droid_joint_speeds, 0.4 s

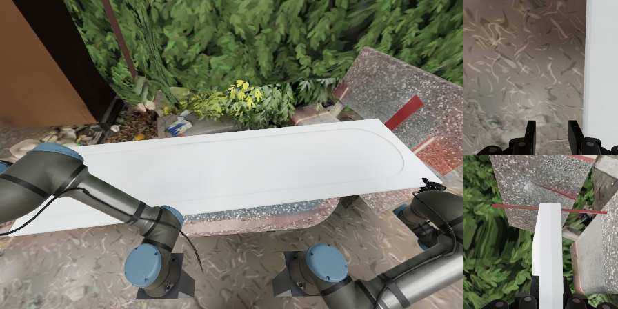R joints -158 -154 -83 51 147 85, 367 -967 100, 97 -21 -8, -8 1 -100, 21. L joints -14 -133 -65 -72 92 70, 313 1017 88, 0 1 -100, 10 -99 -1, 35. Camera -129 8 911, 65 0 -76, -1 -100 -1

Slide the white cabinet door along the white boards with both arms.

[-0.01, -0.04, 0.10, -0.07, 0.01, 0.00, 1.00, -0.01, 0.06, -0.10, 0.04, 0.00, -0.01, 0.59]
